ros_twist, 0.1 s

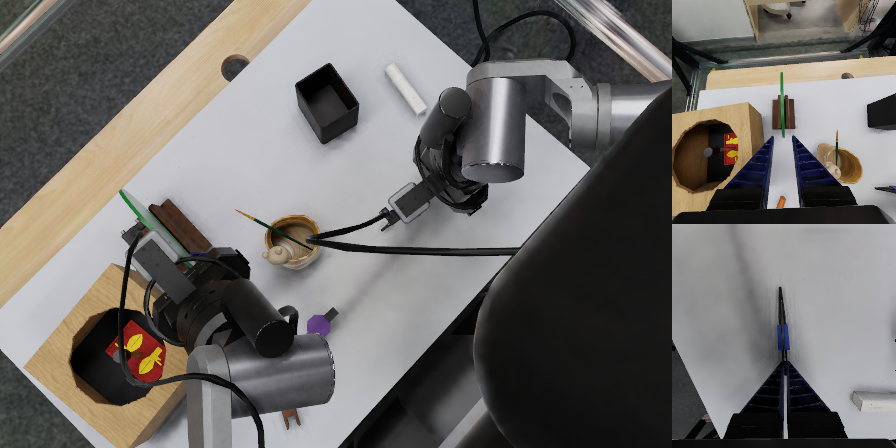R 214 -196 13, 3 17 -98, 99 -17 0, 6. L 373 124 162, 65 -4 -76, -7 -100 -1, 29. Camera 176 60 995, 11 -12 -99, -74 -68 0

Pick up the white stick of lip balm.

right_twist: {linear: {x: 0.006, y: -0.009, z: 0.001}, angular: {x: 0.00, y: 0.00, z: 0.00}}
right_gripper: {position: 0.000}
left_twist: {linear: {x: 0.000, y: 0.000, z: 0.000}, angular: {x: 0.00, y: 0.00, z: 0.00}}
left_gripper: {position: 0.030}
